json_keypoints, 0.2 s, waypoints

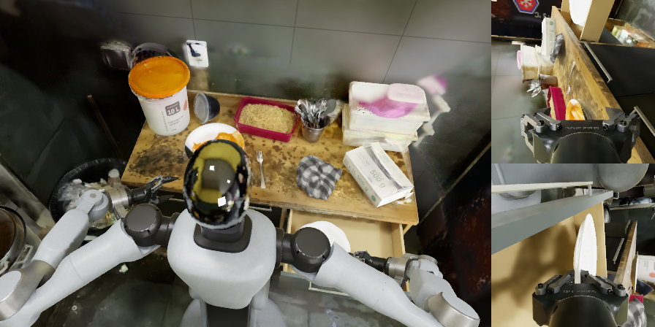R 178 -393 -54, 30 82 -49, 16 47 87, 10. L 270 252 130, 59 -71 -38, -24 29 -93, 99. Camera -360 -113 1205, 58 10 -81, 16 -99 0
{"right": {"points": [142.4, -491.0, 5.5, 175.9, -400.0, -66.7, 180.8, -386.1, -40.7]}, "left": {"points": [198.6, 337.7, 175.4, 255.3, 269.3, 75.2, 283.9, 234.9, 185.2]}}

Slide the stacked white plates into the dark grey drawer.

{"right": {"points": [151.1, -494.1, -5.7, 180.8, -400.1, -74.8, 183.8, -390.5, -57.5]}, "left": {"points": [198.6, 337.7, 175.4, 255.0, 269.5, 74.7, 284.0, 234.8, 185.5]}}
